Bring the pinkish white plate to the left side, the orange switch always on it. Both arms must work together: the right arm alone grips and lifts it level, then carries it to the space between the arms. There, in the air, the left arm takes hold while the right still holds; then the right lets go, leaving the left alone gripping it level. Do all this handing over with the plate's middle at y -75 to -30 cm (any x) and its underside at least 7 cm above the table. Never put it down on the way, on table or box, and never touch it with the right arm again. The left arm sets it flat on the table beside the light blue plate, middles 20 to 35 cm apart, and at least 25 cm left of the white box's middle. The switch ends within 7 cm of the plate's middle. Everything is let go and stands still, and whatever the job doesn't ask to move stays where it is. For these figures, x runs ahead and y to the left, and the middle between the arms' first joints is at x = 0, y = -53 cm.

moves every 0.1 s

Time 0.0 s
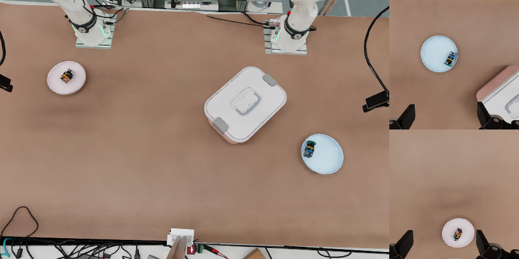C572 R353660333496599511401495509089e366598443 L637659315497600505400497495089e632599430

R497507506500500499460
R493513513499500499460
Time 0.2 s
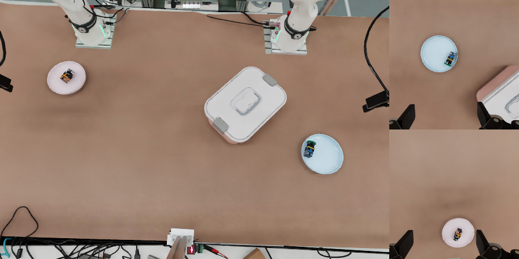C572 R353661333496599511401495509089e366598443 L637659315497600505400497495089e632599430

R487525525499500498460
R481534537498499497461
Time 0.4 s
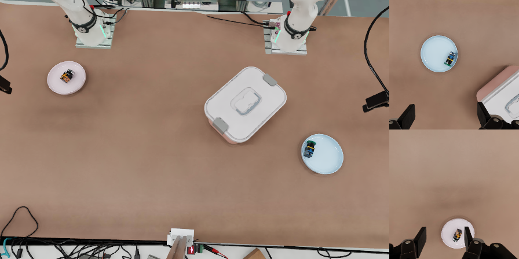C572 R352666334496599512401495510053e365597445 L637659315497600505400497495089e632599430

R475544554497499495476
R471550566495498494486
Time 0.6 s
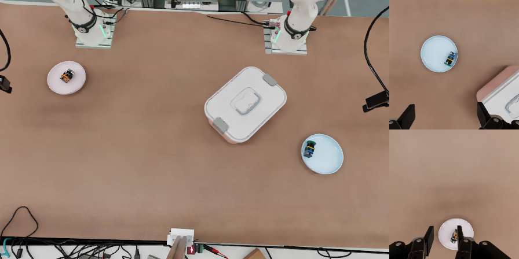C572 R347673339498599512400497509036e364596450 L637659315497600505400497495089e632599430

R471555574495498494500
R472557578494498493500
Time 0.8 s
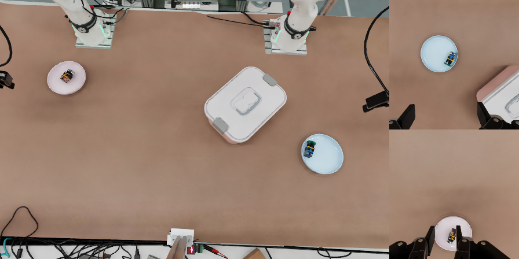C572 R342682348501599510400500509034e363595457 L637659315497600505400497495089e632599430

R474558577494498493500
R475558575494498494500
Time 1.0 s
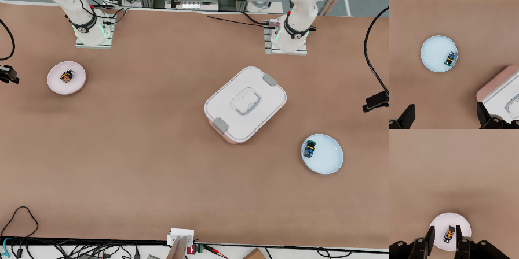C572 R337691359505600509400504509034e362595466 L637659315497600505400497495089e632599430

R475558573494498494500
R475558571494498495500
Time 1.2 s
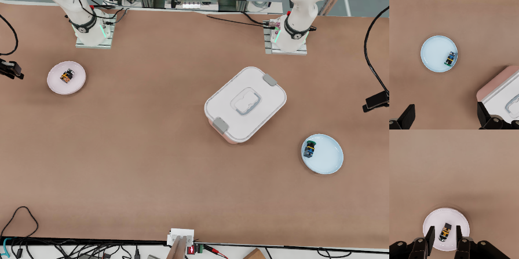C572 R332701369508599507401507508034e361595472 L637659315497600505400497495089e632599430

R475557569493498495500
R475557567493498495500
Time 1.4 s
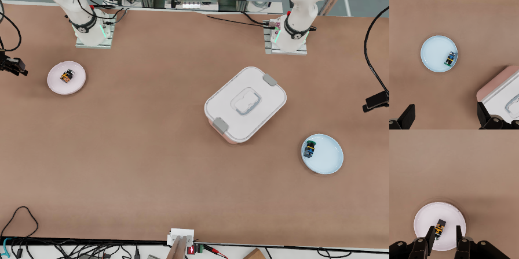C572 R328709376510599506401509508034e361595476 L637659315497600505400497495089e632599430

R477559564493498495500
R480561560494498495500
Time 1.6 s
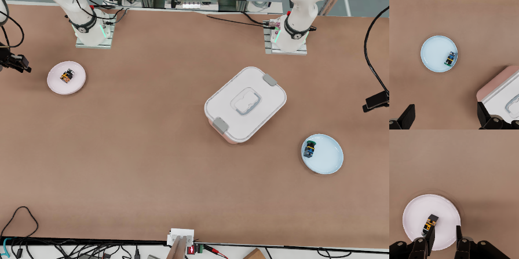C572 R324718386513599504401512508034e360596479 L637659315497600505400497495089e632599430

R486559549495498496500
R492556539495498497500
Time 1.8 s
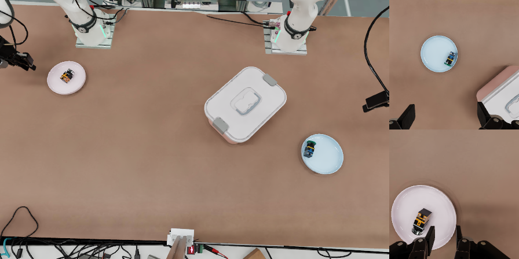C572 R321730396516599500402516507034e359596480 L637659315497600505400497495089e632599430

R496549524497498499500
R499544515
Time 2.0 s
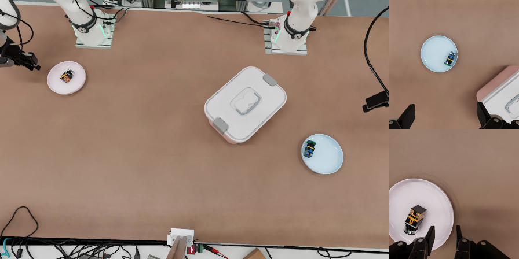C572 R320736399517599498402517506034e358596480 L637659315497600505400497495089e632599430

R501535506
R503527501
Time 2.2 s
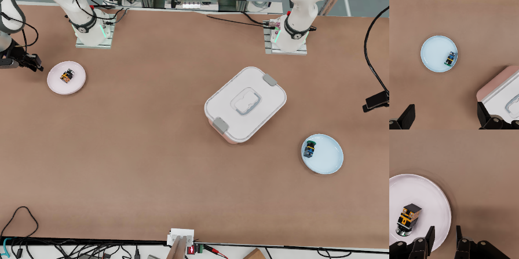C572 R320742401516599499401516505034e356596475 L637659315497600505400497495089e632599430

R503517498
R502510498
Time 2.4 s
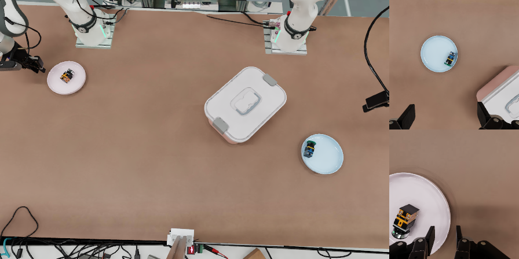C572 R320745401516599500401516505034e355595471 L637659315497600505400497495089e632599430

R501504498
R501501497
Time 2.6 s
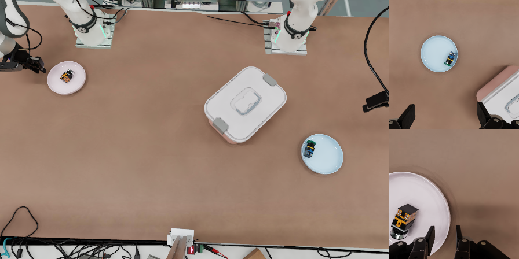C572 R320746402515599500401515505034e355595470 L637659315497600505400497495089e632599430

R501500497
R501500497
R501500497
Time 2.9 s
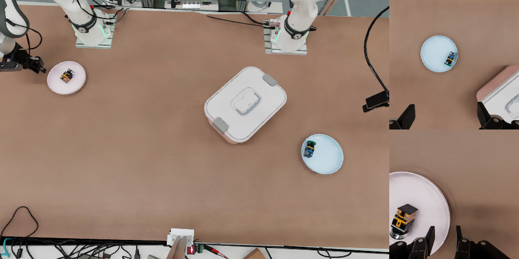C572 R320746402516599500401516505034e355595470 L637659315497600505400497495089e632599430

R501500497
R501500497
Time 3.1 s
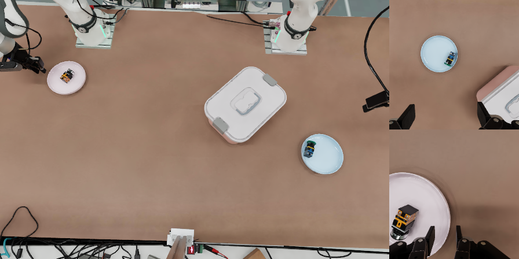C572 R320746401516599499401516505034e355595470 L637659315497600505400497495089e632599430

R501500498
hold
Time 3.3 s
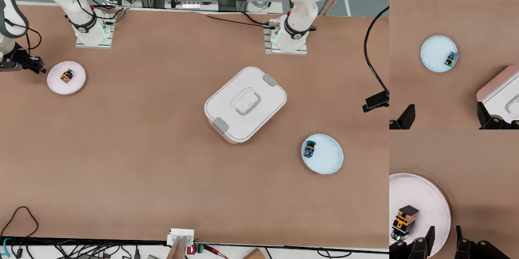C572 R321746401516599499401516505034e355595470 L637659315497600505400497495089e632599430

hold
R500508500
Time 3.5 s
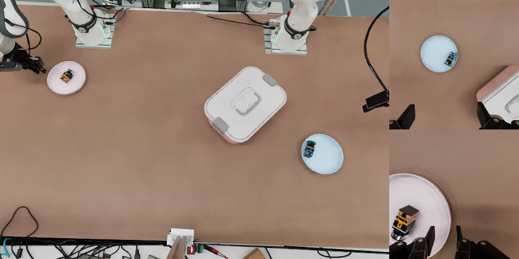C572 R321746401517599499402517505034e355595470 L637659315497600505400497495089e632599430

R500516500
R501527502
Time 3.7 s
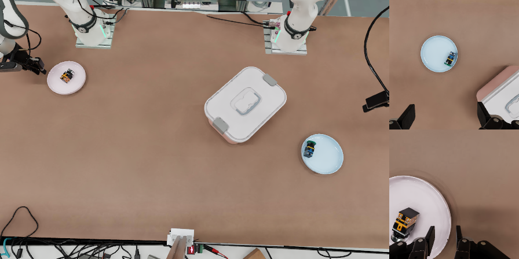C572 R321747400517598497402518505034e354595468 L637659315497600505400497495089e632599430

R501535504
R501534506503499502500
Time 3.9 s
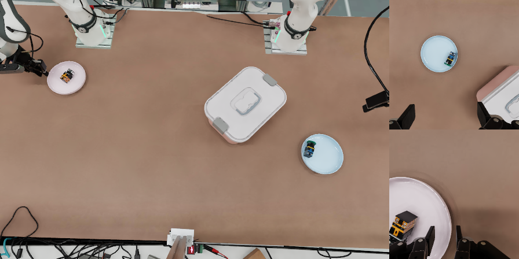C572 R321750400518598495402518505034e354596464 L637659315497600505400497495089e632599430

R500531506504499502500
R500523505504499502500
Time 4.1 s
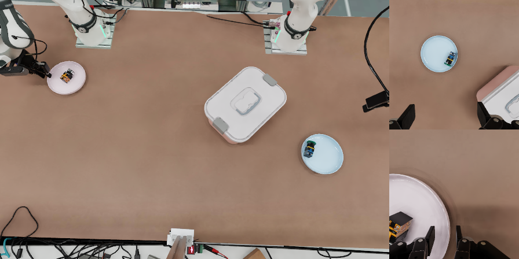C572 R322756401517598497402518505034e354596455 L637659315497600505400497495089e632599430

R499515503503499501500
R497508501
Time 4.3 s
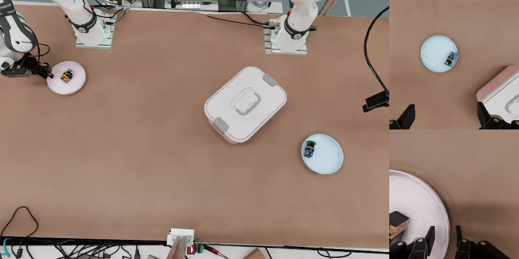C572 R322758402517599499402517505034e355597451 L637659315497600505400497495089e632599430

R497503499
R498500498500500500466
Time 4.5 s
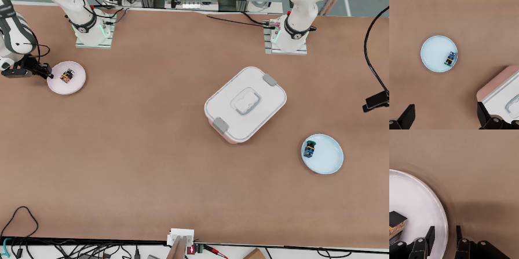C572 R322759402517599499402517505034e355597449 L637659315497600505400497495089e632599430

R499500498500500500466
R499500498500500500466
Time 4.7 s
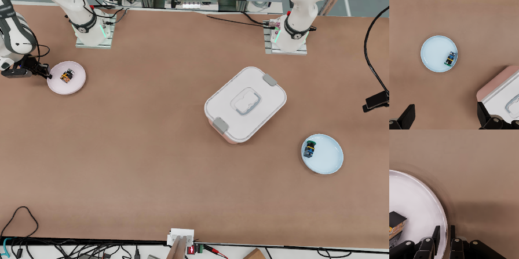C572 R322759402517599499402517505019e355597449 L637659315497600505400497495089e632599430

R499500498500500500482
hold
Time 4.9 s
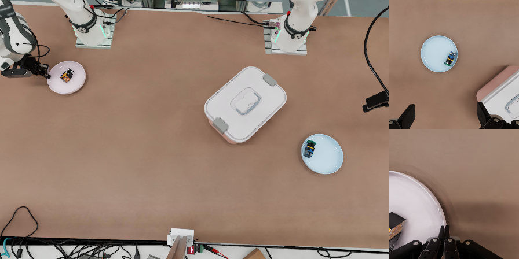C572 R322759402516599499402517505004e355597449 L637659315497600505400497495089e632599430

hold
hold
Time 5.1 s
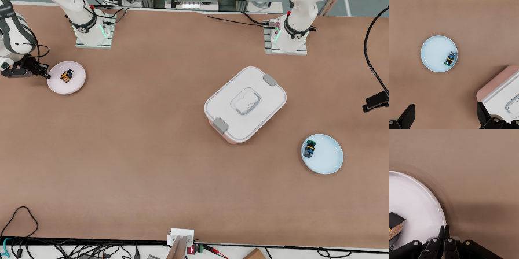C572 R321759401516599499401516505004e355597449 L637659315497600505400497495089e632599430

hold
hold
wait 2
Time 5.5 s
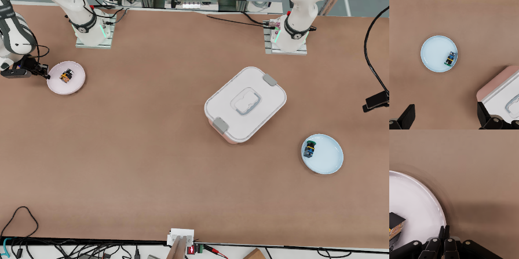C572 R321759401516599499401516505004e355597449 L637659315497600505400497495089e632599430

hold
hold
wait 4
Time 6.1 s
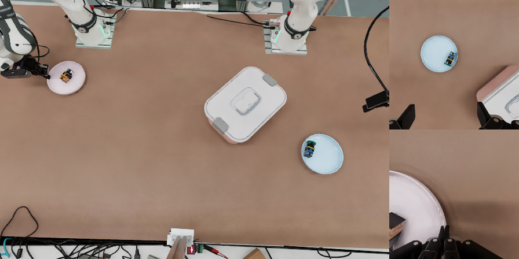C572 R321759401516599499401516505004e355597448 L637659315497600505400497495089e632599430

R501493500500500502497 L494501503500500500460
R501486500500500505497 L487502506500500500460
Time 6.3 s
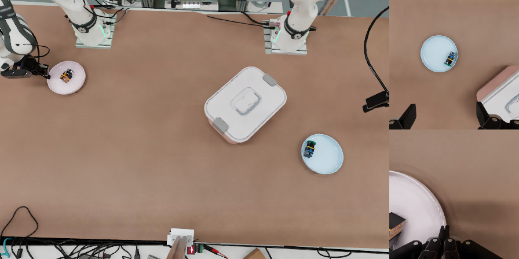C572 R321759401515599501401515504003e355597449 L637659315497600505400497495079e632599430

R501471500500500504497 L474504512500501501460
R504456498497502502497 L463505517499501501463
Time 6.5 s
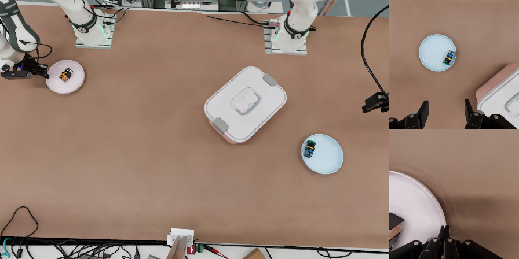C572 R320757402511599505401511503003e355597452 L635660315497600506400497496050e632598430

R514437496495503499497 L449506524498500502478
R521423495493503498497 L441506531497500502489
